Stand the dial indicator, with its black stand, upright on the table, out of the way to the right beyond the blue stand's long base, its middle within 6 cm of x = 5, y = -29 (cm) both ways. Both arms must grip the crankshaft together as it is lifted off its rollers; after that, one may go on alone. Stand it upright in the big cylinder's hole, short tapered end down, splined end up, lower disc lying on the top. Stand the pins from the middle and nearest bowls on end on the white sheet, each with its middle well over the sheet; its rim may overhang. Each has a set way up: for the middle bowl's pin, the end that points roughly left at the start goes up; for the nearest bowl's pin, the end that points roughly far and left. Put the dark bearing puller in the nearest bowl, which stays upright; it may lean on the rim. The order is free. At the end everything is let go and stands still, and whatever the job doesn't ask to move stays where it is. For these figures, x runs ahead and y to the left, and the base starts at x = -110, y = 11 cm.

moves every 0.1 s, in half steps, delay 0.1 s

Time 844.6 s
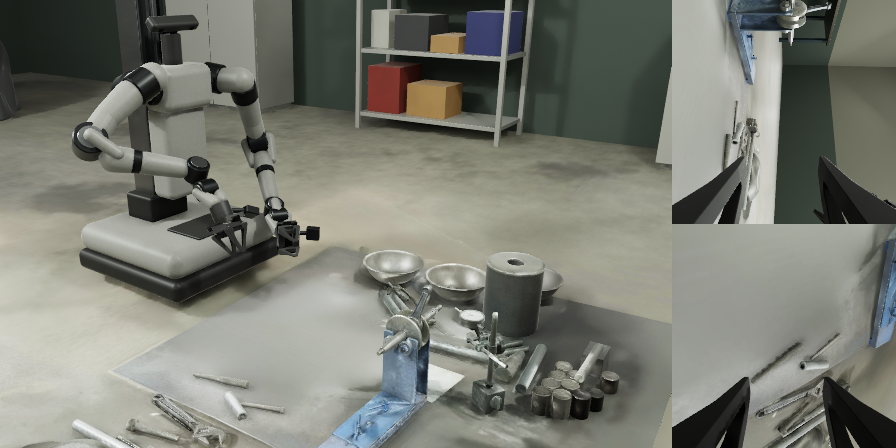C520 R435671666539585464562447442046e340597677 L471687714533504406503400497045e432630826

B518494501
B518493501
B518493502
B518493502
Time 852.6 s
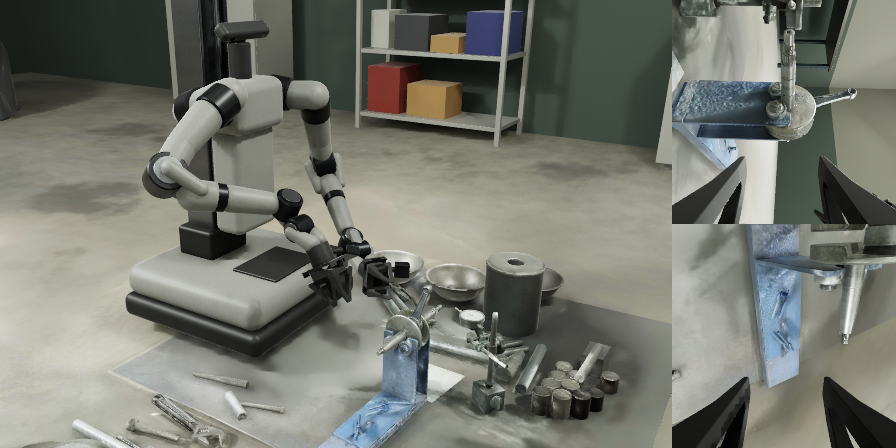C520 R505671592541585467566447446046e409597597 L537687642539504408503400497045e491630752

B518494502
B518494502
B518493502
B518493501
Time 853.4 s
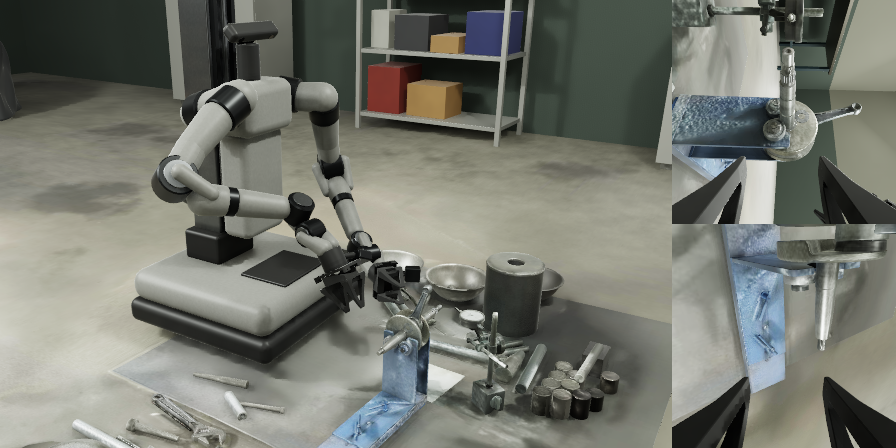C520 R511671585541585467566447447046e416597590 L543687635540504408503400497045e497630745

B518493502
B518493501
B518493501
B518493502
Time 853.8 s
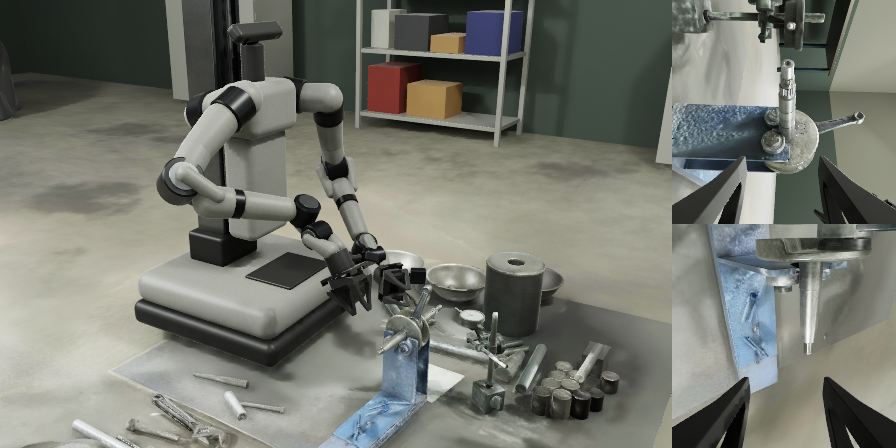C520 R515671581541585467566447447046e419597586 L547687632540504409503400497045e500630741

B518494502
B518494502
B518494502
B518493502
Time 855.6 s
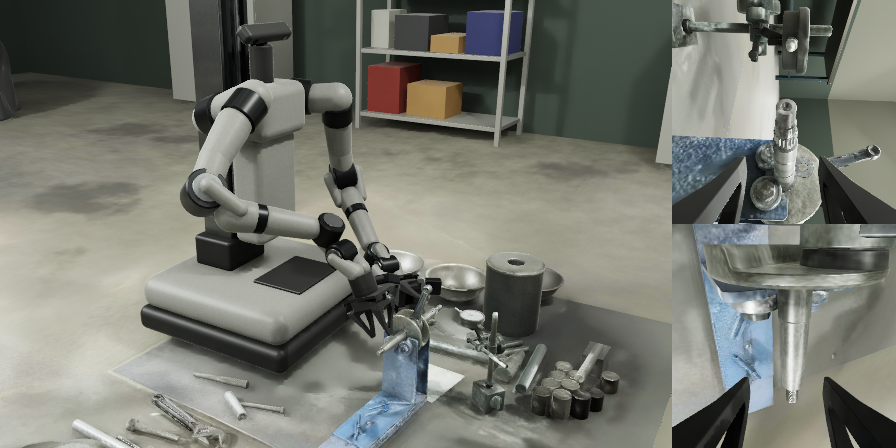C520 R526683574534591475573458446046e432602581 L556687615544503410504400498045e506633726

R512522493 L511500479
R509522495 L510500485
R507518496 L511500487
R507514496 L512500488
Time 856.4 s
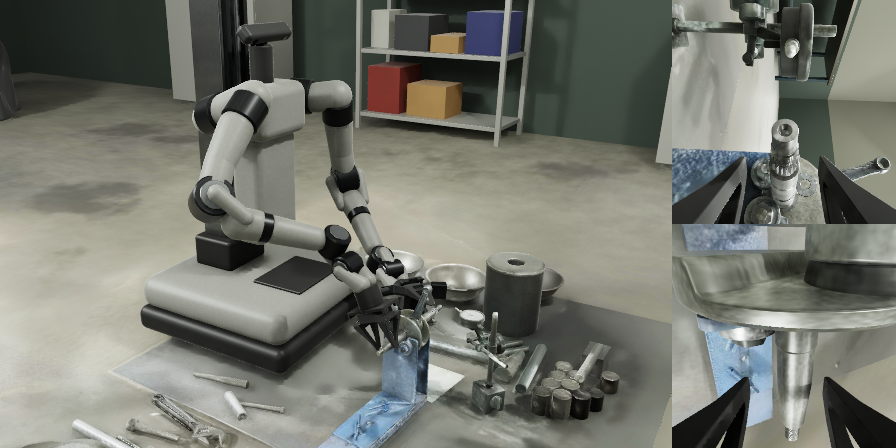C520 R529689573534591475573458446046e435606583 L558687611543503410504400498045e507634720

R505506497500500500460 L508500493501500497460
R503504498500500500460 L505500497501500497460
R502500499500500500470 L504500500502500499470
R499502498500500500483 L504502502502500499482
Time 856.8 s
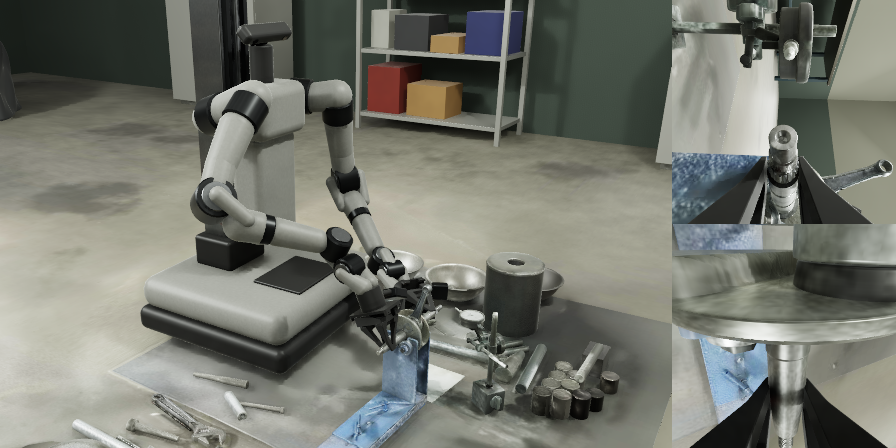C520 R530690572534591475573457446018e436607583 L559687610543503410503400499019e507634719

R500502500500500500483 L504500502502500499482
R498502501502500499483 L503500501502500499482
R498502501
R499504503
R499504503
R497504502
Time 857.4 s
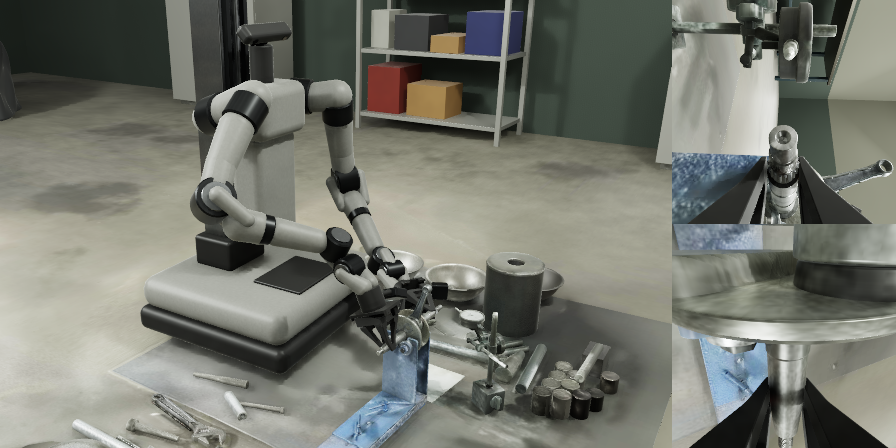C520 R530690572534591475573458447018e436607583 L559687610543503410503400498019e507634719

R497504502
R499502503
R499502503
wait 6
R497496502 L501496502
R495490503 L500490504
R495476503 L496478505
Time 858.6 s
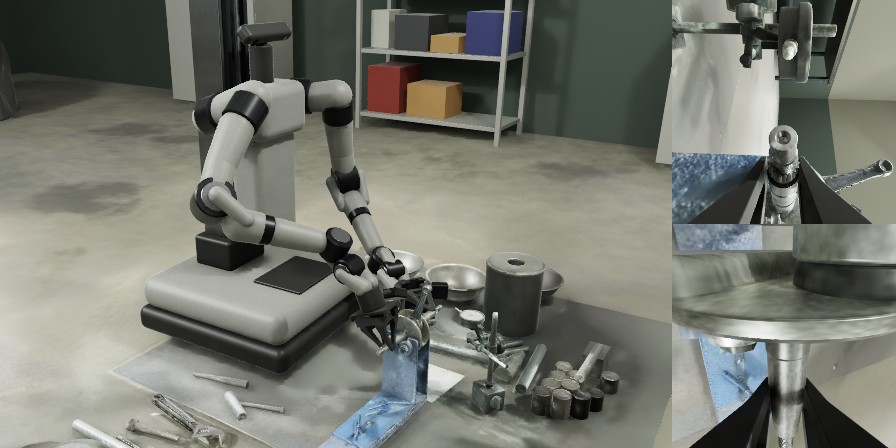C520 R530690572535591476573458446018e435606583 L559687610543504410503400497019e507633720

R494460506 L492464507
R494444506 L494446509
R496428505 L495432508
R503416505 L499418510497498495490
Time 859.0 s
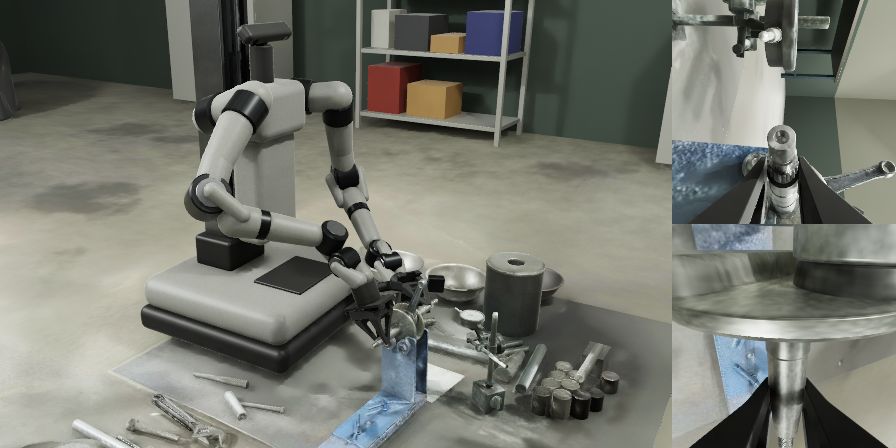C520 R526686575533592477573460445018e433603581 L555683612542507410504400494019e507632725

R509412504498498492490 L506412513498496492490
R521416504501498483490 L515402514499496487490
R532420506504498476490 L525394515502496480490
R544436511506500471490 L535396519507498473490
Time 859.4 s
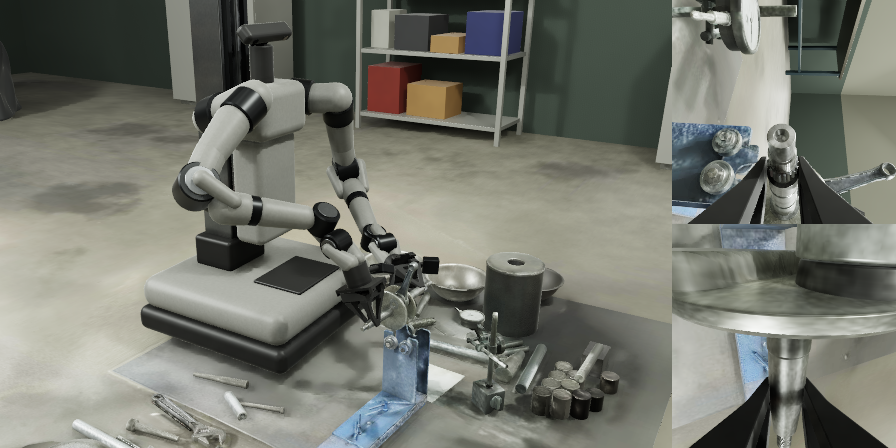C520 R522676579535592483571462441018e428598579 L553670615542511410501401489019e509627735

R546450514509500469490 L536400518511500468490
R538462517511504468490 L529412513513504467490
R534464517511508468490 L526416508512508469490
R532466518511512468490 L524420502512512469490
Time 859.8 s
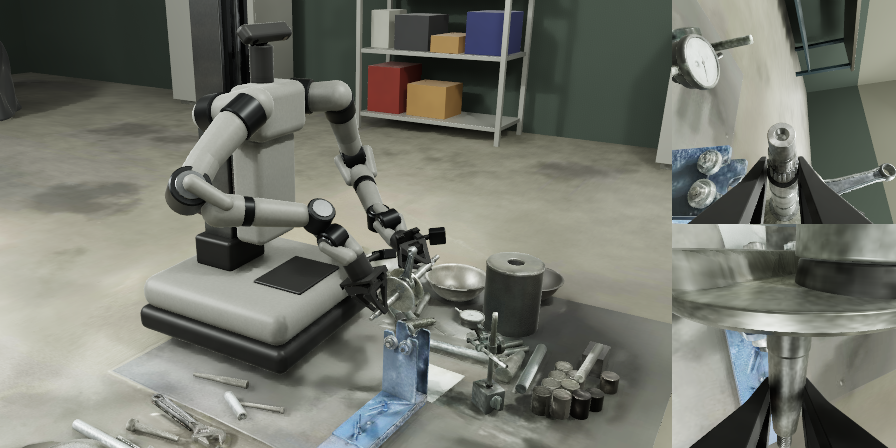C520 R527673586550586493562458433018e423602581 L557658620541515410483404476019e515619740

R532466518511516468490 L526420496512516469490
R531468516511518468490e490520511 L524422493512518469490
R529472517511520468490e493520511 L524424493512520469490
R531468516509520469490 L520422490510520470490
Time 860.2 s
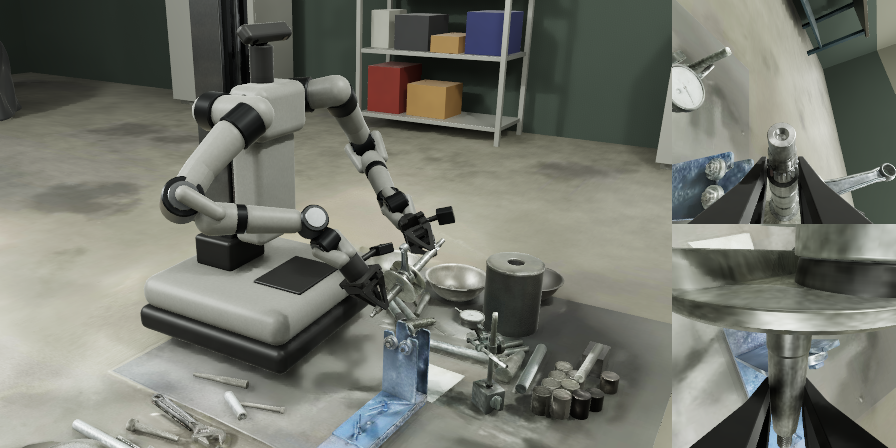C520 R528674593563578496545459421018e419608585 L559649620531521407464412468019e522610743

R533468515509520469490 L519424489512520469490
R534466514509522469490 L516422488511520468490
R534468514510522470490 L513424487511520468490
R536466518510522470490 L511424487510520470490
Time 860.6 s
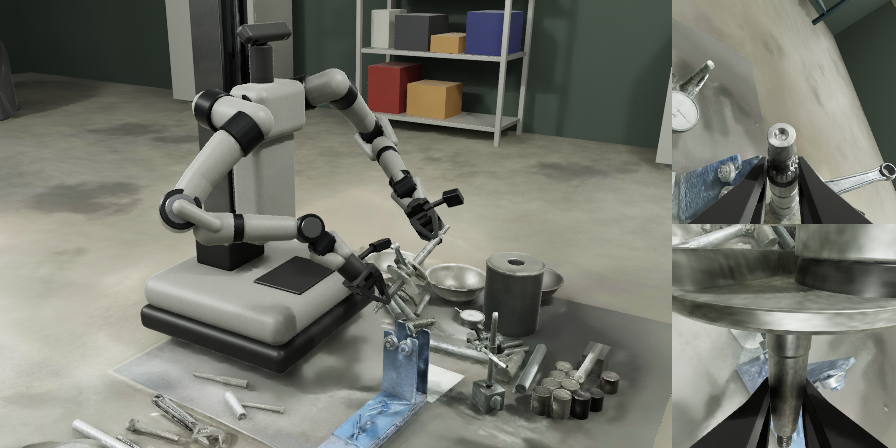C520 R531674601573568495527464411018e416617591 L561641619522529407446424464019e528601743

R536466518511522468490 L510424485510520470490e531438493
R540466516510520466490 L508424486509518469490e526436493
R543468514510518466490 L510426489511516468490
R549468512509516464490 L509426492510514466490
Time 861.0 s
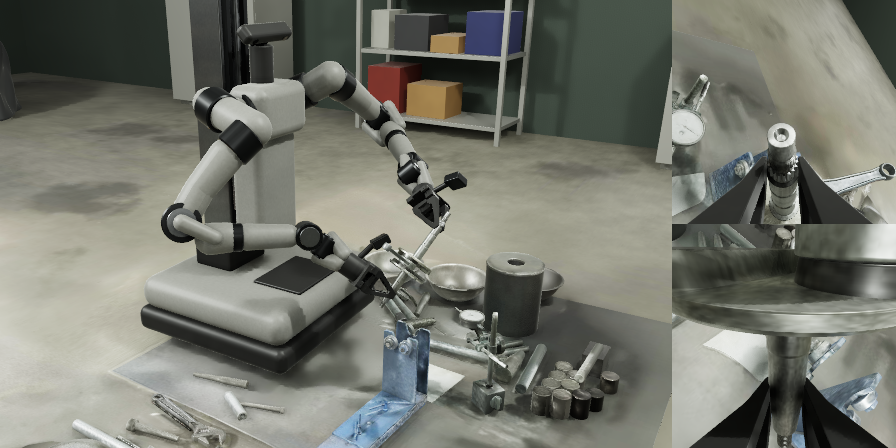C520 R535673608582557493511472405018e415625600 L561635619515537408431437464019e532592742

R551468511508516463490e507556577 L502424492506514464490
R551470511506514464490e509558588 L499428494506512464490
R549474515508514463490 L496432493506512464490
R550474514508512463490 L494434494506510464490
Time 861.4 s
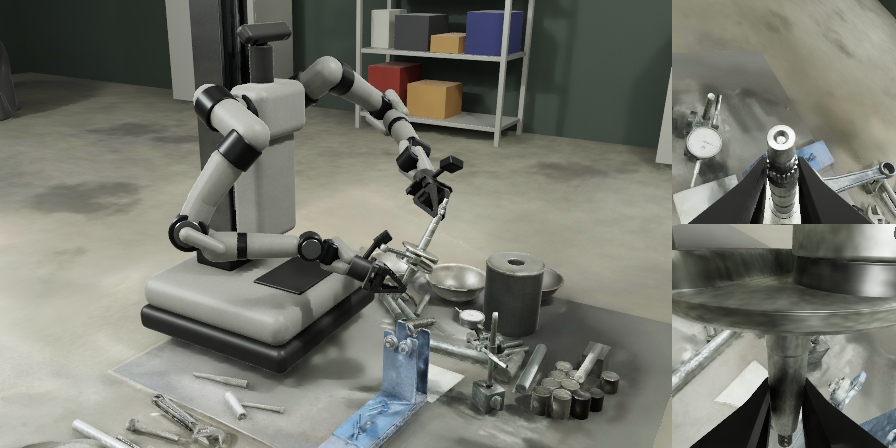C520 R544672615593536490496482402018e417636617 L560628620515544412415460465019e534584742

R552470513508514463490 L493430492505510462490
R552466513509514464490e538534589 L492430491505512462490e505446497
R552466516510514463490e541532599 L491432489505512462490e504444495
R548466513510512466490 L491434489503510466490
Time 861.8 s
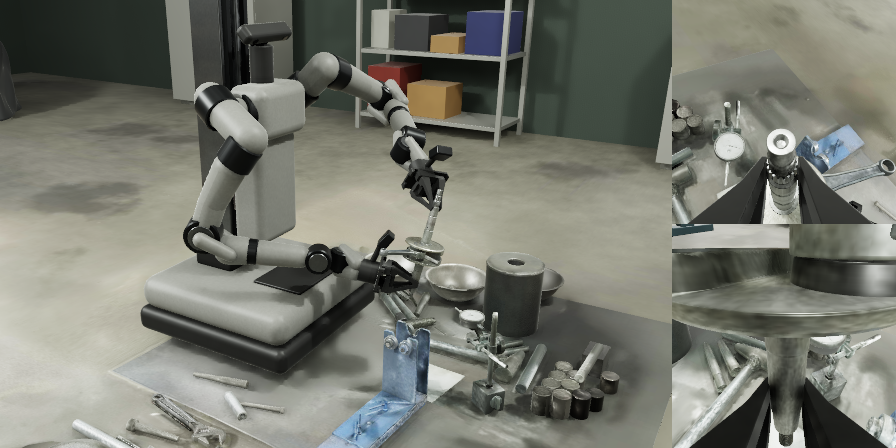C520 R551671620597518485487491401018e421641629 L558624622519549415407480468019e534578743

R545464508508510471490 L493436488502508468490
R535466500504508479490e536508548 L493436485497508476490
R526472496500506484490e528506539 L495440484496506481490
R515480491498504489514 L495444484493504488490
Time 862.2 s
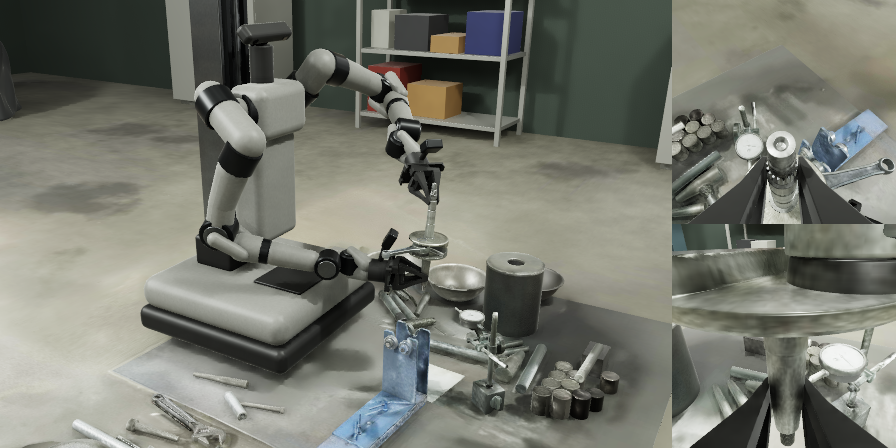C520 R557668624598504481481501402018e428644640 L557621623523552418404496471019e534572742

R510492489497500495505 L497444483490504492490e500464496
R509496488495500499526 L498438480489504493490e500460496
R507498489495500499520 L503430477486504492490
R498492492495500499513 L506432475487504489490
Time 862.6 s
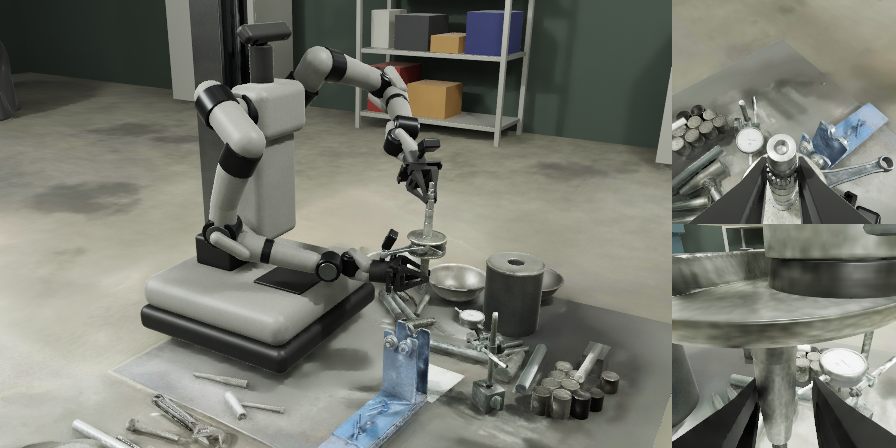C520 R558669624598501480480503402038e429644643 L556620624523554419404497471019e534569742

R485490498 L503438475486504492490
R468488501497500502500 L509440480486504492490
R454494505499500505500 L515442486487502494490e496464500
R457490498500500512500 L538440505488500491490e488454512
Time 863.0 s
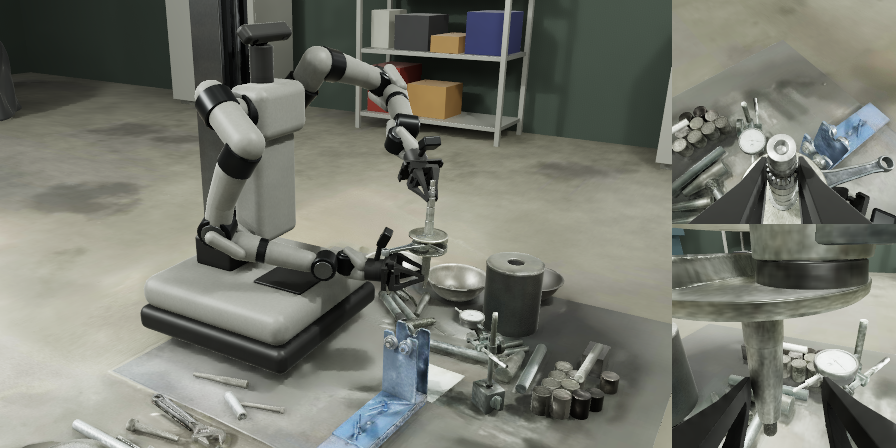C520 R553667624598501479479502402044e425644644 L557620625523554419404497472019e533567743

R464484491500500516500e456492524 L558436519489500490490
R483474487500500516500e473494525 L568434524487500489490
R493480488500498516500 L572434526487500489490
R501476486498498513500 L566434523487500489490
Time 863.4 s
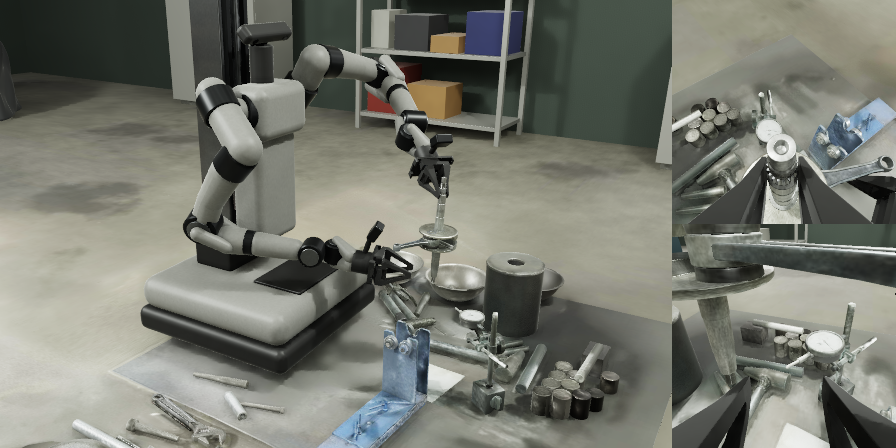C520 R547665623597512479478503402044e416643647 L566620633523556420405497470019e530561746

R502472487498498513500 L561436519487502489490
R502478487499498514500 L560436518487502489490
R502474487498498513500 L562436518487502489490
R506474487500496512500 L565436522488500488490
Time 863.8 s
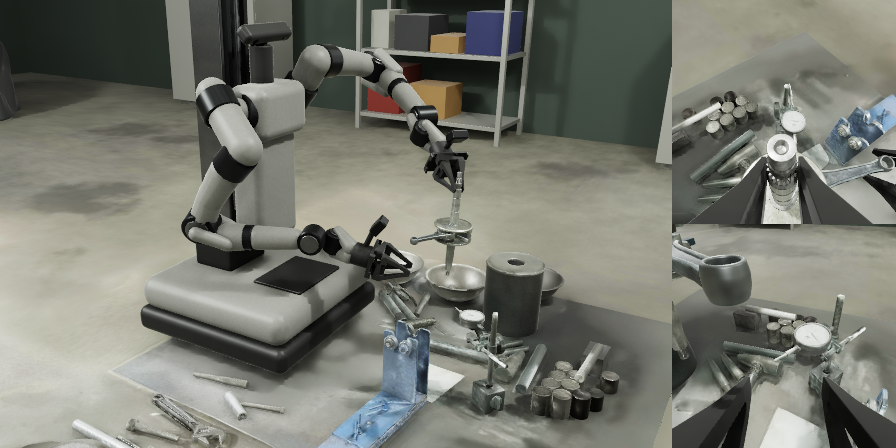C520 R545662619594524478477502403044e416643646 L578619643524556421405496469019e527557750

R511474484500496512500 L566434523487500487490
R513474483500498512500 L567434522487502487490
R519480477499498510500 L569434521488502488490
R527484475500498507500 L569432521488502488490
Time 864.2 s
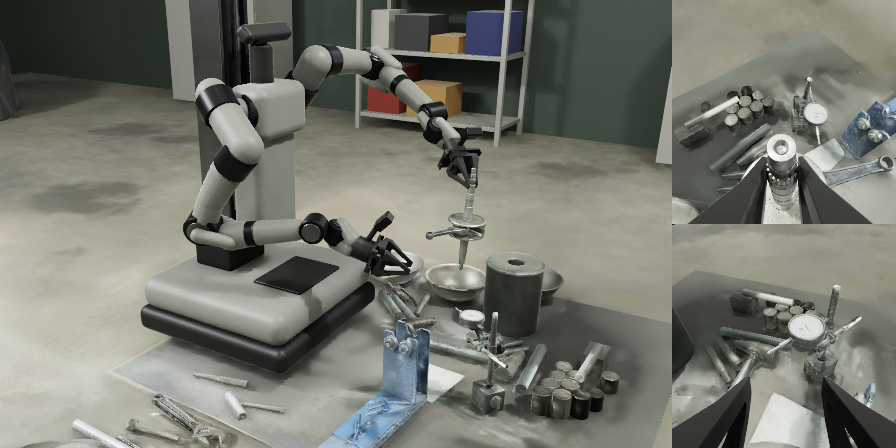C520 R545660617592533479478502403044e418643644 L587620651525556421406496467019e526556752

R529486471500498507500 L566430521487502487490
R535492465497500507500 L566430521487502487490
R541500459497500507500 L569430521487500487490
R542500461499498505500 L569428521489500486490
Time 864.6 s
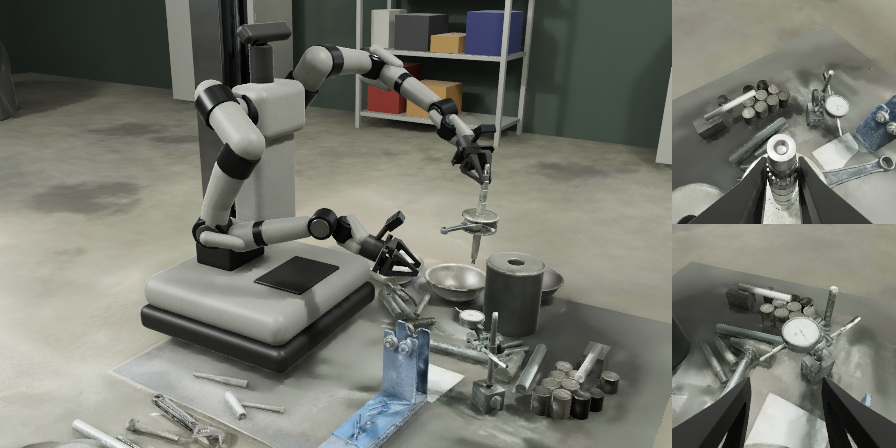C520 R551661612590540481478502402044e425644641 L599620662526557422406495466019e525556753

R542496458499500505500 L570426523489502486490
R543498460499500505500 L572426522489502486490
R543498460499498505500 L571424520489502486490
R542496458499498505500 L570424519489502486490
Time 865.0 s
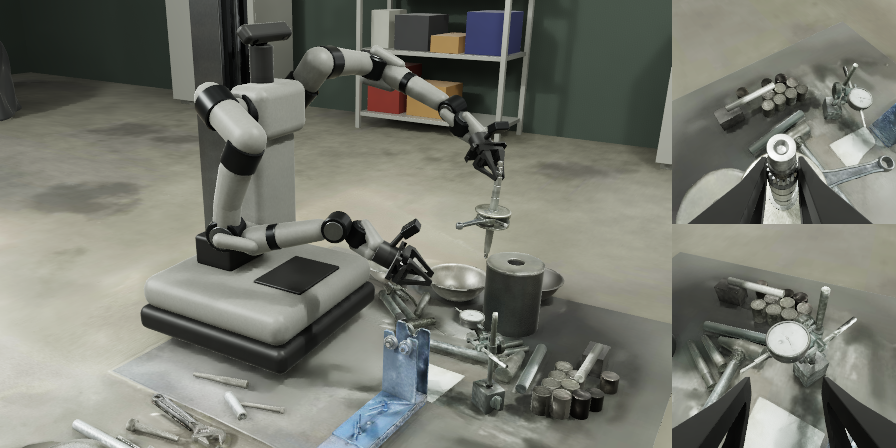C520 R558664605588544481478501402044e435644637 L610620672528558423407496464019e527557752

R545496459499500505500 L570422519487502487490
R544496461499500505500 L570422519487502487490
R545496459499498505500 L567422518489502486490
R544496457499498505500 L561422512489502486490
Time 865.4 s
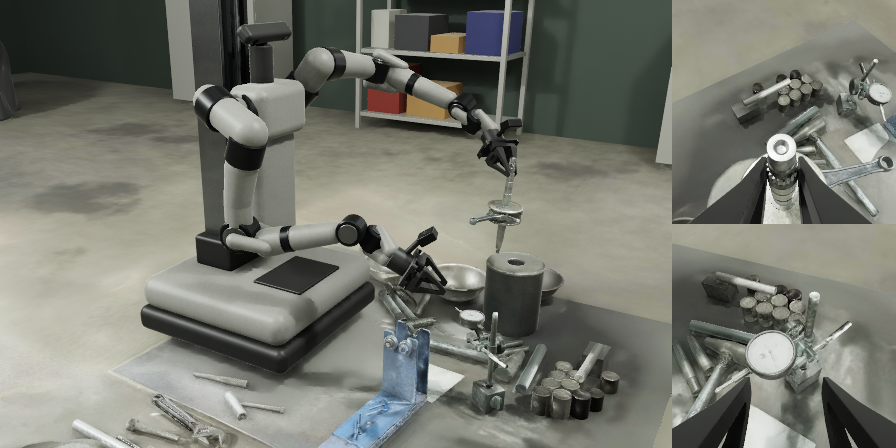C520 R565666599585549482478501402044e443643633 L620620681528558424407496463019e529560750

R540494462499500505500 L554422505489502486490
R529488478 L537422492489504486490
R524488481498498501500 L528420485487504487490
R522494478499498503500 L527420483487504487490
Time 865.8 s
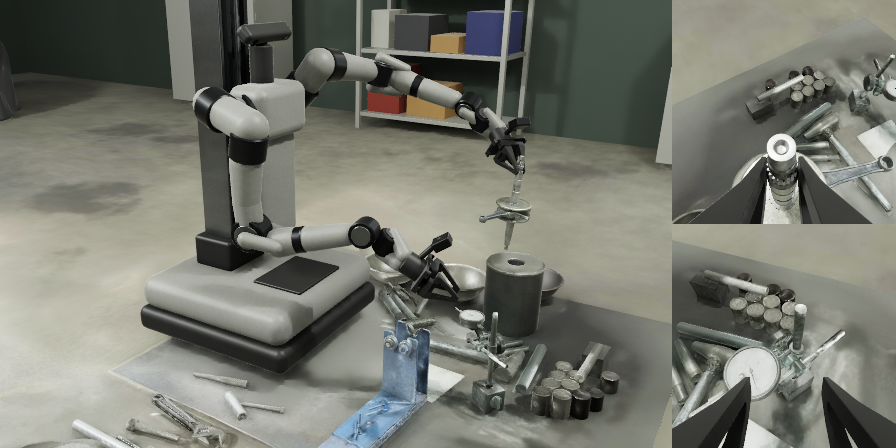C520 R570668594584552482478501402044e450641630 L624621685528558424407496462019e530562749

R522494475 L531418486489502486490
R523486479498500501500 L530416489489502486490
R520488483 L528416488489502486490
R517486485 L526416484489504486490
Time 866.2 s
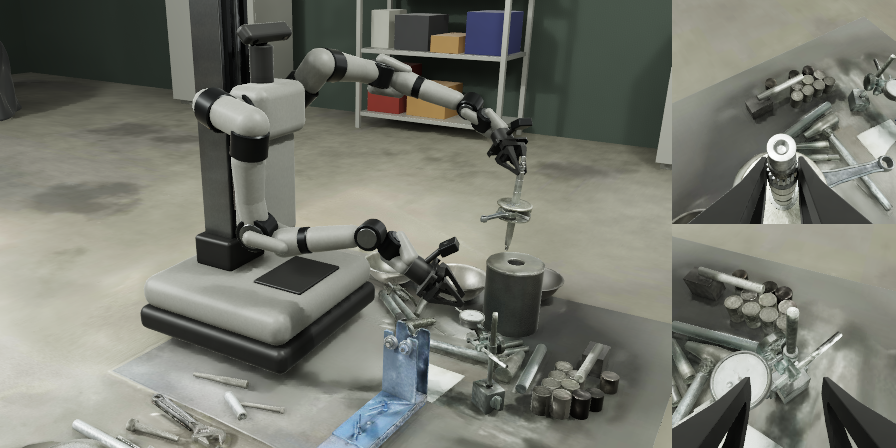C520 R573669591582554482478501403044e453640628 L626621686529559424408495462019e531563748

R514488485498500501500 L522416482489504486490
R517490485 L521416480488504484490
R517486482 L521416480488502484490
R513486487 L521416480488502484490
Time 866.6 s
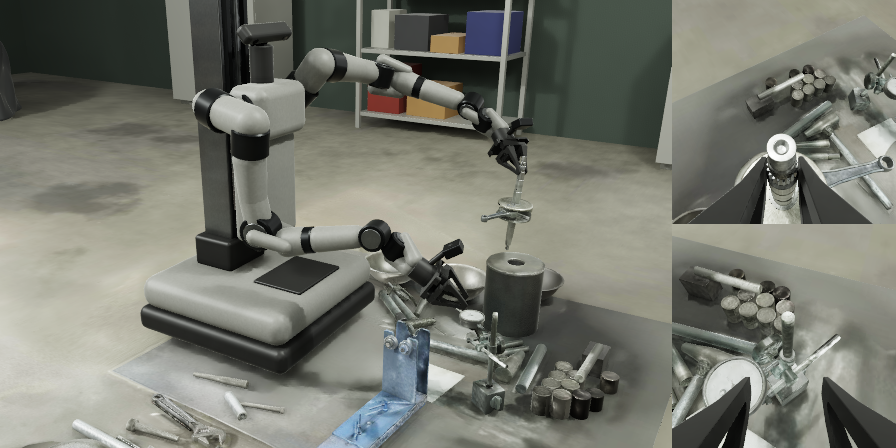C520 R574670590582555482477501403044e455639628 L626621686528559424408495462019e531562748

R510484489 L520416479488504484490
R509484492 L517424482490502487490
R509484492 L511446487492502491490
R509484492 L503478493
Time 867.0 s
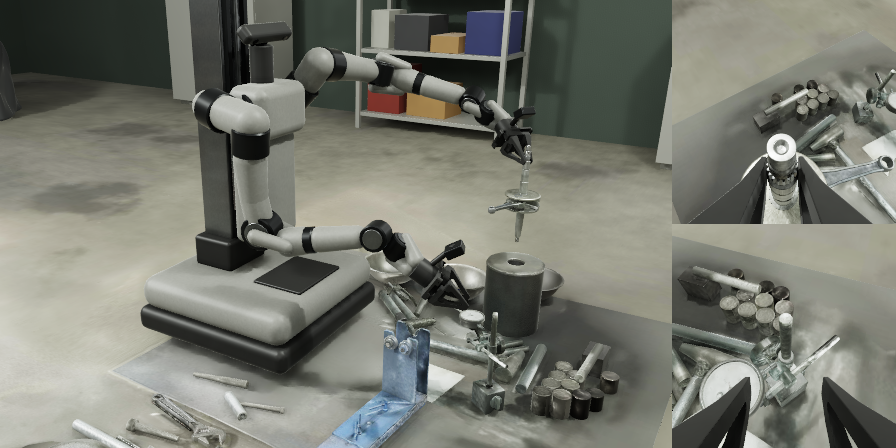C520 R575670589582555482477501403044e456639627 L629611684531554421407500463019e531561748

R505488492 L498504501
R502496496 L497512502
L499510503
L499506503
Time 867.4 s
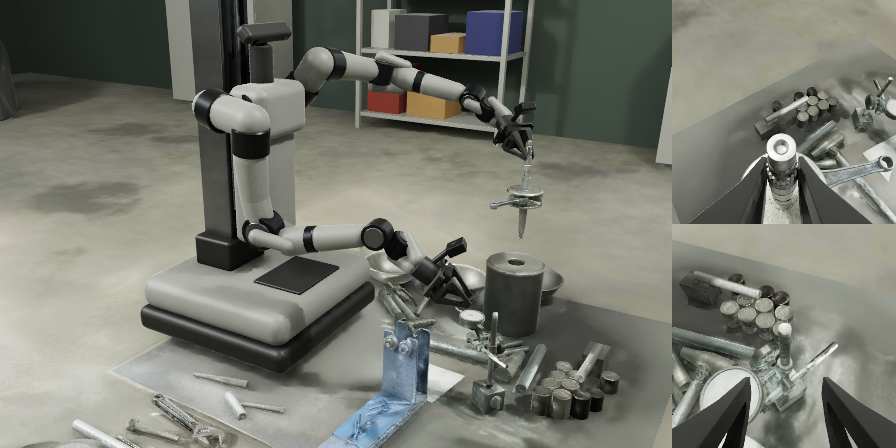C520 R576668589582554482478501403044e457638627 L629610683531552421407500464019e531561748

hold
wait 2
R508504498 L501504502
R517510497 L499510503
R532518495501498502500 L498526504
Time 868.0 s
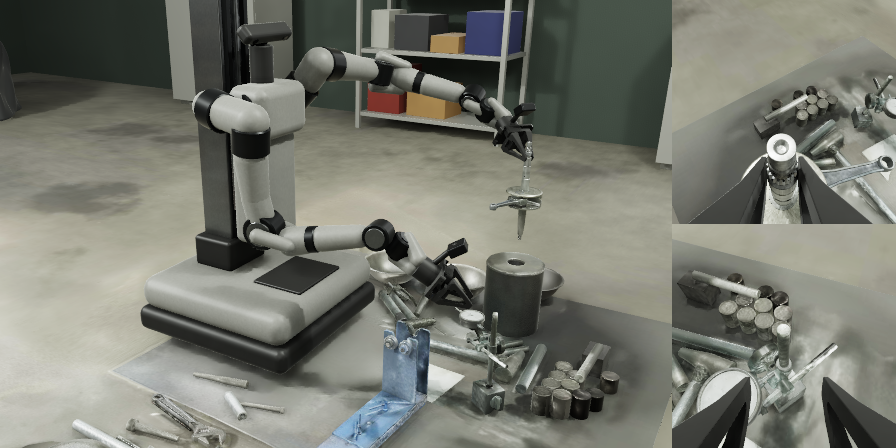C520 R577669588582554482478500403044e459637626 L629611683531552421407500464019e531562748

R545524494 L498540504
R557526489 L499558505
R562528490 L500568504
R556522492 L499574503
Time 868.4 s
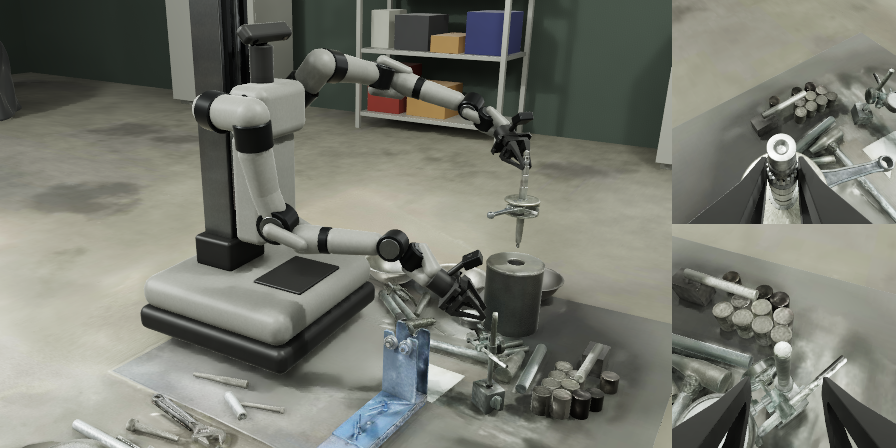C520 R587677586581555482478501402044e468632625 L628620684530552420407500464019e532565748

R550516493 L500574500
R537508496 L501572497
R525504499 L501570495
R514500501 L502566496
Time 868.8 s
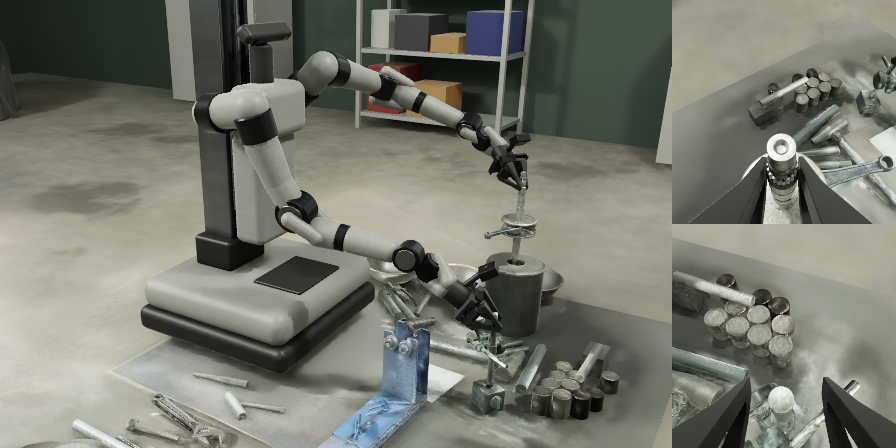C520 R593681585581555482478501402044e477626623 L628633685530553421407499464019e533572746

R505496501 L504558495
L506530494
L503526493
L505524492
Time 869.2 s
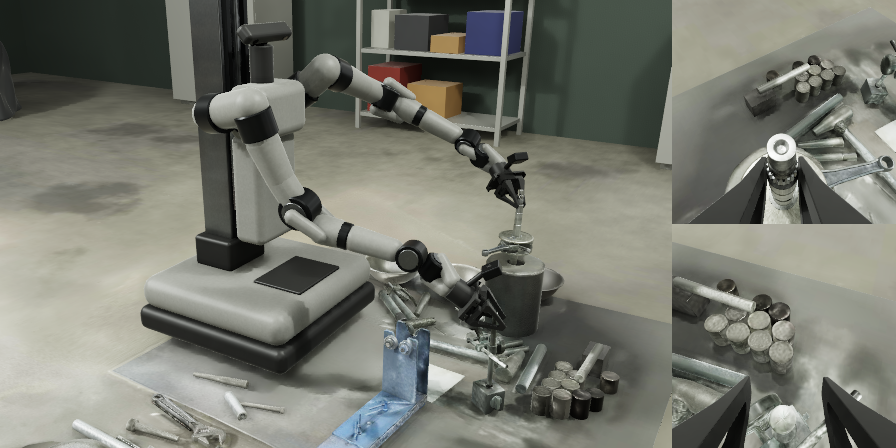C520 R595680584582555482478501402044e479624623 L627645685530554421407499464019e535579743

R498504501 L506528494
L501522495
L499518494
L500512493
